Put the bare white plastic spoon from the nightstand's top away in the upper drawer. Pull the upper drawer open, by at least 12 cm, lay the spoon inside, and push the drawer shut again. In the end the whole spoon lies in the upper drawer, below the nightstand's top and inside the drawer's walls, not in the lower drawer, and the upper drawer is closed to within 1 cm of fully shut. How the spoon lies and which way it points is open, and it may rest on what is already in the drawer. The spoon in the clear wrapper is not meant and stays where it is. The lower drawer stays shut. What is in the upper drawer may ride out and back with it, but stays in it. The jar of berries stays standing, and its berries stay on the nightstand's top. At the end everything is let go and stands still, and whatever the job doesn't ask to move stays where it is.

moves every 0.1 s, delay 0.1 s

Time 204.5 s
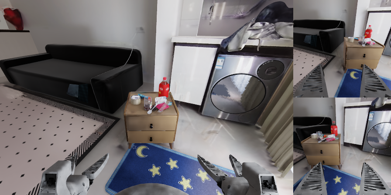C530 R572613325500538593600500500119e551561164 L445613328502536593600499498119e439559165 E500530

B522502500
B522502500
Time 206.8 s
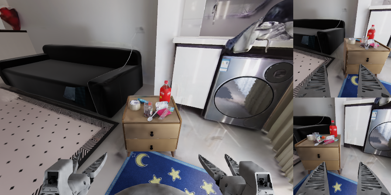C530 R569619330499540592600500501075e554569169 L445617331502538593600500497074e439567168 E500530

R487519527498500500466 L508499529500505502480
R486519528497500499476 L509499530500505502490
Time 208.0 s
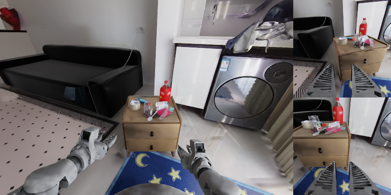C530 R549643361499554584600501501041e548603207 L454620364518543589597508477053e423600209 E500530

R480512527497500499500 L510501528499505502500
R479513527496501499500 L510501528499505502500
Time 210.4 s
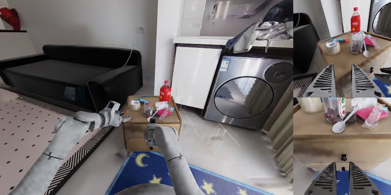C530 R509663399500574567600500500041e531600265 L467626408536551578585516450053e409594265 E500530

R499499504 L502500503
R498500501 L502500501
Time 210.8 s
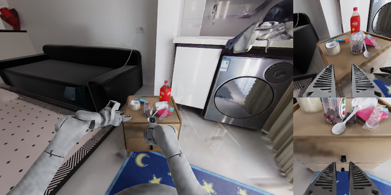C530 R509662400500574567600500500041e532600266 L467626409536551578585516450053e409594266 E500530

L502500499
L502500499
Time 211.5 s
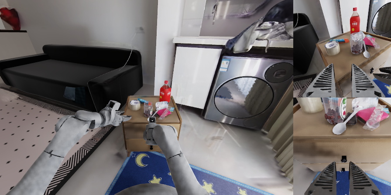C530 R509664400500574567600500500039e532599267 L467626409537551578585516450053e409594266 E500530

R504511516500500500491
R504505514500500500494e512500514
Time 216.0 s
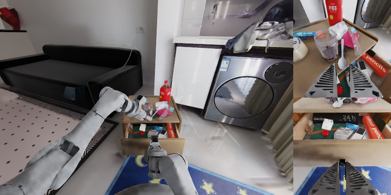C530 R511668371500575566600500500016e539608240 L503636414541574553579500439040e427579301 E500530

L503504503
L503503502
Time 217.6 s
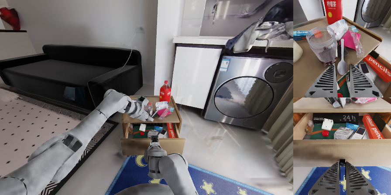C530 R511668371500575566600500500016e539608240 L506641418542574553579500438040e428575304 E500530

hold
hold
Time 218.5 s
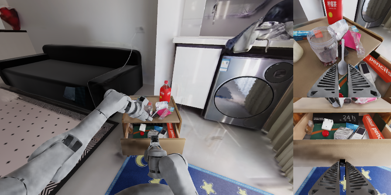C530 R511668371500575566600500500016e539608240 L506641417542574553578500438028e428575304 E500530

L495478496
L491468494
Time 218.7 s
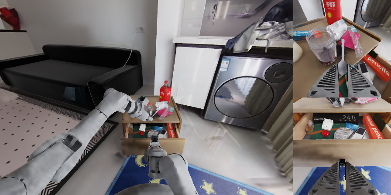C530 R511668371500575566600500500016e539608240 L506638416542574552578500438028e427575304 E500530

L493478497
L497492500
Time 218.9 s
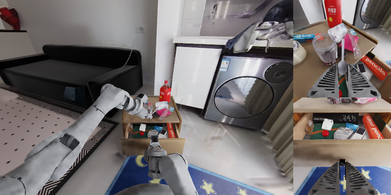C530 R511668371500575566600500500016e539608240 L505633415542574553578500438028e426574304 E500530

L499498501
L499497501
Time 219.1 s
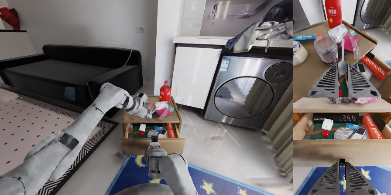C530 R511668371500575566600500500016e539608240 L505633415542574553578500438028e426574304 E500530

L499497501
L499498502
L499498502
L499498501
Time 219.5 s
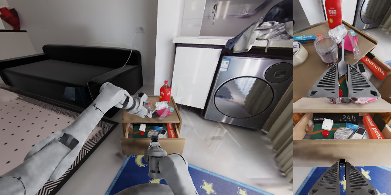C530 R511668371500575566600500500016e539608240 L505632415542574553578500438028e426574304 E500530

hold
hold
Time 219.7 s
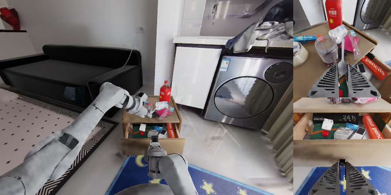C530 R511668371500575566600500500016e539608240 L505632415542574553579500438028e424573304 E500530

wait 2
L494498487500508500490
L488495474501516501490
L480495475503519502490
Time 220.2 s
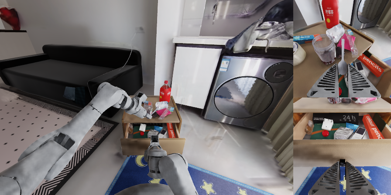C530 R511668371500575566600500500016e539608240 L503632409547574548571500430028e419571303 E500530

L478497478503519502490
L478500481502518501490
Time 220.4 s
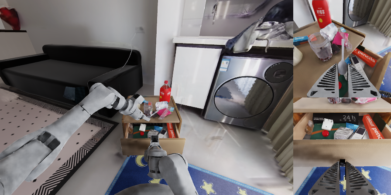C530 R511668371500575566600500500016e539608240 L500632404553574541560501420028e411566300 E500530

L479502484503518502490
L479509485503519502490
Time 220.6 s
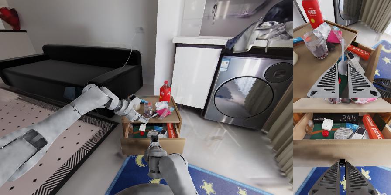C530 R511668371500575566600500500016e539608240 L497632400558574535549503413028e406562299 E500530

L480514485503519502490
L482523489502515501490
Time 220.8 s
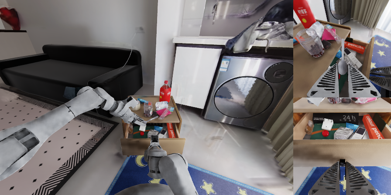C530 R511668371500575566600500500016e539608240 L494635396562574528536505407028e404559298 E500530

L487530491501512501490
L491532492501510501490
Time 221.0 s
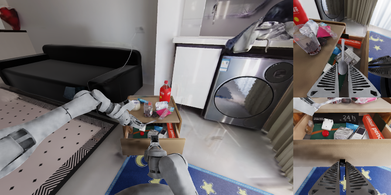C530 R511668371500575566600500500016e539608240 L490641395563574523528506404028e404559298 E500530

L496533494501506500490
L499536496500503500490
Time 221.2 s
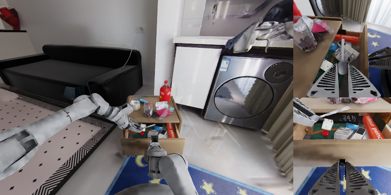C530 R511668371500575566600500500016e539608240 L489647394565573521524507403028e406561299 E500530

L500541495
L501526497
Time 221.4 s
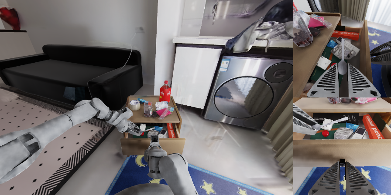C530 R511668371500575566600500500016e539608240 L489654394565574520523506403028e407563299 E500530

L501518497
L501518499
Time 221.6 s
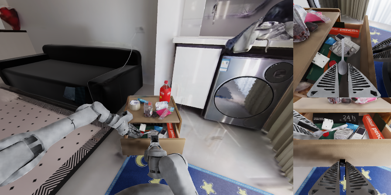C530 R511668371500575566600500500016e539608240 L489657393565573520523506403028e409564300 E500530

L501517498
L501512498
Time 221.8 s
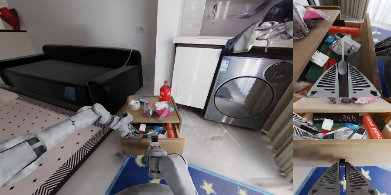C530 R511668371500575566600500500016e539608240 L489661393565573520523506403028e410565300 E500530

L500508498
L500507498
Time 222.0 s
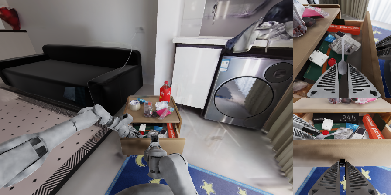C530 R511668371500575566600500500016e539608240 L489662393565573520523506403028e411566300 E500530

L500505498500501501514
L500504498500501501513
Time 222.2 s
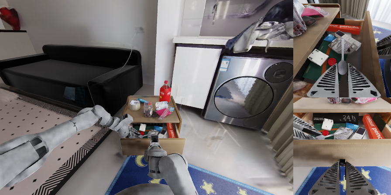C530 R511668371500575566600500500016e539608240 L489662393565573520523506403028e411566301 E500530

L500503498500501501512
L500503497
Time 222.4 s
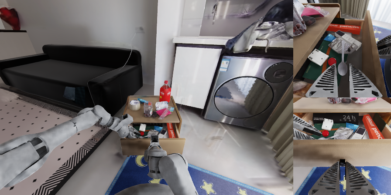C530 R511668371500575566600500500016e539608240 L489662394565573520523506403038e411566301 E500530

L500503497
L500502498
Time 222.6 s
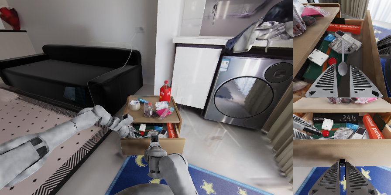C530 R511668371500575566600500500016e539608240 L489662394565574520522507403039e411566301 E500530

L500502497
L498493498
L495484498
L491463498
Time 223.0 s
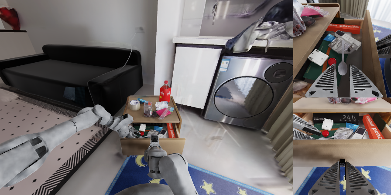C530 R511668371500575566600500500016e539608240 L489662394564574520522507403039e410565300 E500530

L500500500 B500500500
L500500500
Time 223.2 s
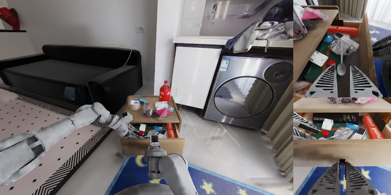C530 R510668370500575566600500500016e539608240 L487657394564574520522507403039e409565300 E500530

L504499494
L501491499
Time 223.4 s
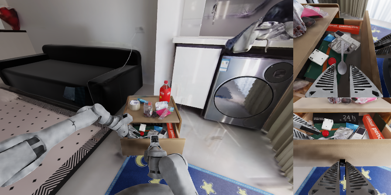C530 R510668370500575566600500500016e539608240 L488658393564574519521507403039e409565300 E500530

hold
L501498500
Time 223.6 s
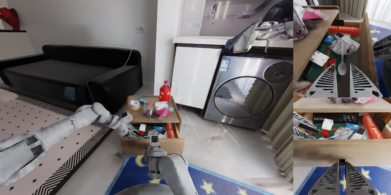C530 R510668370500575566600500500016e539608240 L488658393564574519522507403039e409564300 E500530

L501498500
L500493504
L499488509
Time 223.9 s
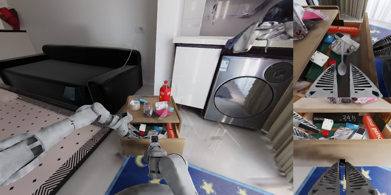C530 R510668370500575566600500500016e539608240 L488658392564574519521506403039e409564300 E500530

L497475511
L495465510
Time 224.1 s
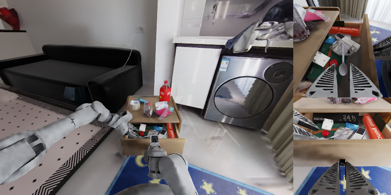C530 R510668370500575566600500500016e539608240 L488655394564574519522506403039e409562301 E500530

L491459507
L488458504
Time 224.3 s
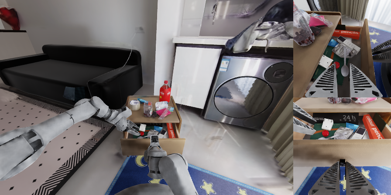C530 R510668370500575566600500500016e539608240 L486647395564574519521506403039e407559301 E500530

L484459502
L481460501
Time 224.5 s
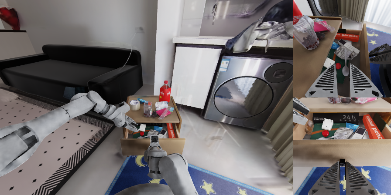C530 R510668370500575566600500500016e539608240 L484639395564574519521506403039e404556300 E500530

L478461500
L476463499e486475494
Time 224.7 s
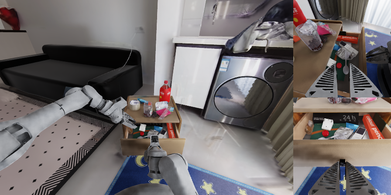C530 R510668370500575566600500500016e539608240 L480631395564574519521506403039e401552298 E500530

L485477500e492481497
L492489504
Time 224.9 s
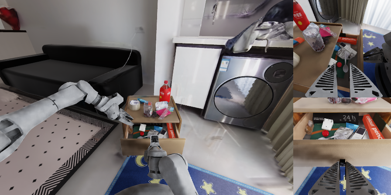C530 R510668370500575566600500500016e539608240 L476626395564574519522506403039e399549297 E500530

L499497502
hold
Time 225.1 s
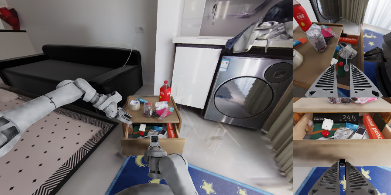C530 R510668370500575566600500500016e539608240 L476626395564574519522506403039e399548297 E500530

hold
R500499512
R500499523
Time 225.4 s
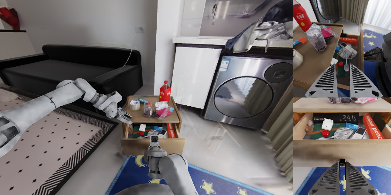C530 R510668372500575566600500500016e539607241 L476626395564574519522506403039e399548297 E500530

R499499533
R499499538
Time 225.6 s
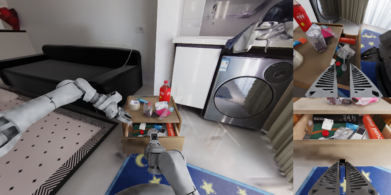C530 R510668377500575566600500501016e538607246 L476626395564574519522506403039e399548297 E500530

R500499537
R500498537
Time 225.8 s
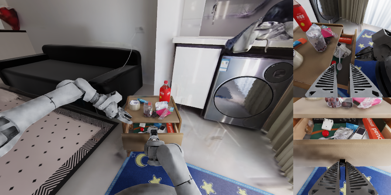C530 R510668385500575567600500501016e538606253 L476625395564574519522506403039e399548297 E500530

R500499538
R500499532
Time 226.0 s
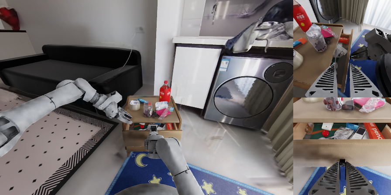C530 R510668392500575567600500501016e537604259 L476625395564574519522506403039e399548297 E500530

R500498529
R500499529
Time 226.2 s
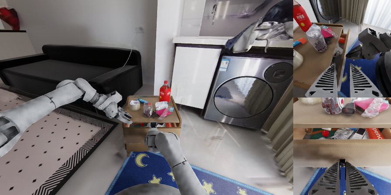C530 R510668397500575567600500501016e537602265 L476625395564574519522506403039e399548297 E500530

R500499524e505493523
R501498517e507496517
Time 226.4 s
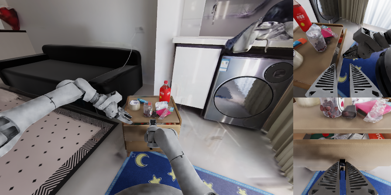C530 R510668402500575567600500500016e537601269 L476625395564574519522506403039e399548297 E500530

R502499510
R501499506
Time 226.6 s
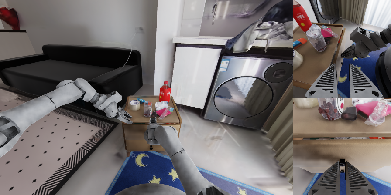C530 R510668404499575566600500501016e538600272 L476625395564574519522506403039e399548297 E500530

R501499503501500500524
R501499502501500500524
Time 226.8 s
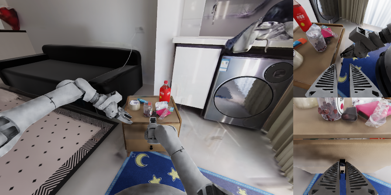C530 R509667405499574567600500501022e538600272 L476625395564574519522506403039e399548297 E500530

R502500501500500500517
R504500500
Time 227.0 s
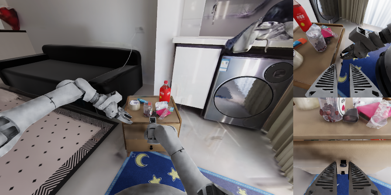C530 R509667405499574567600501501038e538600272 L476625395564574519522506403039e399548297 E500530

R504501500
R503500500
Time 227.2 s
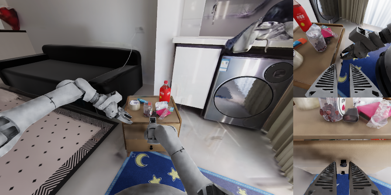C530 R509667405499574567600501501039e539600272 L476625395564574519522506403039e399548297 E500530

R502500500
R502493493
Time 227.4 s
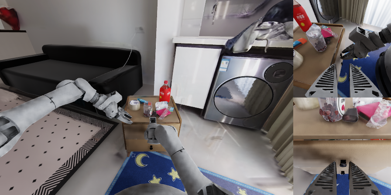C530 R509667405499574567600501501039e539600272 L476625395564574519522506403039e399548297 E500530

R502485486
R501474473
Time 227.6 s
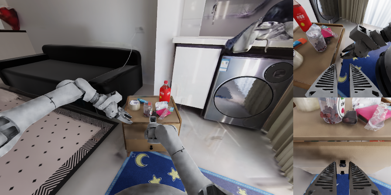C530 R510664403499574567600500501039e538601270 L476625395564574519522506403039e399548297 E500530

R499466462
R498479474
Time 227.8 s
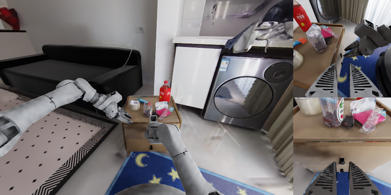C530 R510656396499574567600500501039e537602266 L476625395564574519522506403039e399548297 E500530

R499496490
R501503497
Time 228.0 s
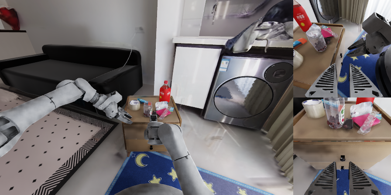C530 R510655394499574567600500501039e536602264 L476625395564574519522506403039e399548297 E500530

R501502498
hold
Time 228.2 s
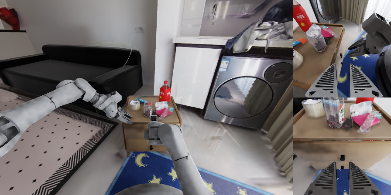C530 R510655394499574567600500501039e536603264 L476625395564574519522506403039e399548297 E500530

hold
hold
